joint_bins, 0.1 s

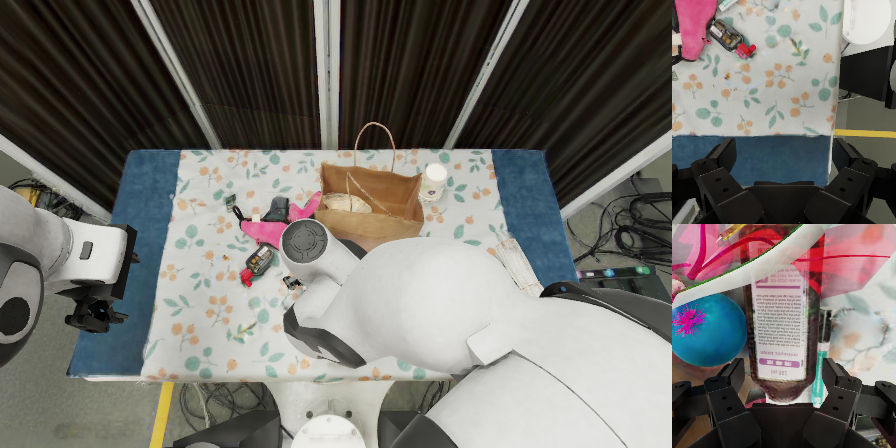R joints 23 20 8 -141 -21 166 152, 423 25 45, 12 2 -99, -55 84 -5, 69. L joints 3 -39 7 -155 5 116 51, 329 307 302, 0 0 -100, -100 0 0, 85. Camera 200 -37 872, 38 1 -92, 0 -100 -2

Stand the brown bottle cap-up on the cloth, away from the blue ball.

128 128 128 128 129 128 127 199 128 128 128 128 128 128 128 255
